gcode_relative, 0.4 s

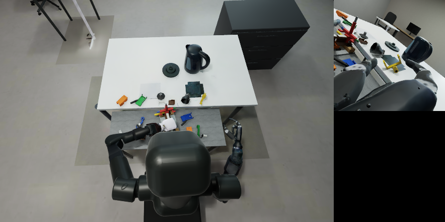R 354 -357 155, 75 66 -3, 58 -64 51, 46, tips -1 94 169, -4 160 182, -10 98 117, -31 99 119, -48 100 120. L 373 1 -1, 20 3 -98, 21 -98 1, 45, tips -7 107 159, -6 174 167, 8 110 110, 33 113 109, 41 114 111. Camera 40 24 1092, 40 1 -92, -2 -100 -2

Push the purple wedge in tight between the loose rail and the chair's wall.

T1 G91 G1 X0.0 Y0.0 Z0.0 A0.0 B0.0 C0.0 S50.1
T2 G91 G1 X-7.3 Y-2.6 Z22.3 A0.0 B0.0 C-0.1 S51.2
